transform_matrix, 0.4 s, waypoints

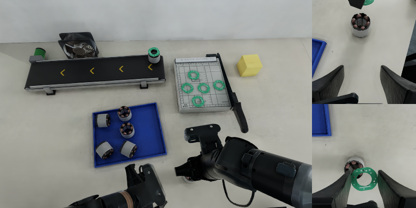R 170 -117 54, 12 2 -99, 11 -99 -1, 41. L 114 5 25, 21 -55 -81, -93 -37 1, 57. Camera 89 9 589, 46 -2 -89, -4 -100 0
right matrix: 0.986 0.113 0.120 0.170 0.112 -0.994 0.021 -0.117 0.122 -0.007 -0.993 0.054; gripper: 0.041
left matrix: 0.300 -0.930 0.212 0.114 -0.750 -0.367 -0.551 0.005 0.590 0.007 -0.808 0.025; gripper: 0.057

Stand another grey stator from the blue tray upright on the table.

right matrix: 0.981 0.146 0.129 0.156 0.146 -0.989 0.011 -0.115 0.129 0.008 -0.992 0.054; gripper: 0.035
left matrix: 0.303 -0.930 0.207 0.112 -0.761 -0.367 -0.535 0.012 0.573 0.005 -0.819 0.025; gripper: 0.058
